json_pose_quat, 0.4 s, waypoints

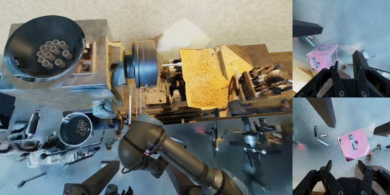R 283 -124 451, -6 0 -100, -18 98 1, 88. L -101 113 422, 31 -2 -95, -50 85 -18, 54. Camera 343 -60 1646, 27 2 -96, 1 -100 -1
{"right": {"position": [0.283, -0.124, 0.451], "rotation": [0.029, 0.091, -0.995, -0.004], "gripper": 0.088}, "left": {"position": [-0.101, 0.113, 0.422], "rotation": [0.146, -0.272, 0.950, -0.054], "gripper": 0.054}}

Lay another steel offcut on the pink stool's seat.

{"right": {"position": [0.284, -0.222, 0.304], "rotation": [0.024, 0.283, -0.959, -0.005]}, "left": {"position": [-0.101, 0.112, 0.422], "rotation": [0.147, -0.272, 0.950, -0.053]}}
